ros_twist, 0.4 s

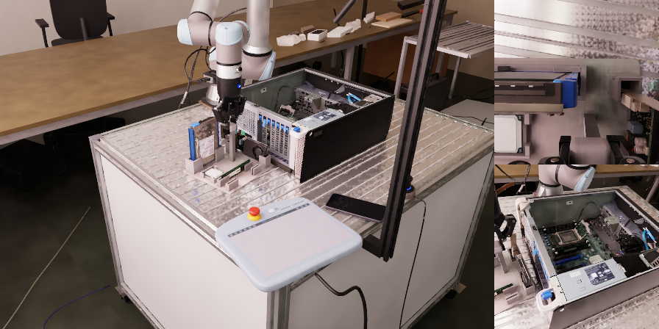R 403 -296 128, 0 0 -100, -17 99 -1, 31. Camera 1422 -1109 746, -65 57 -50, 66 76 0

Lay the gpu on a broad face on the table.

twist: {linear: {x: 0.000, y: -0.057, z: 0.001}, angular: {x: 0.00, y: 0.00, z: 0.00}}
gripper: {position: 0.000}
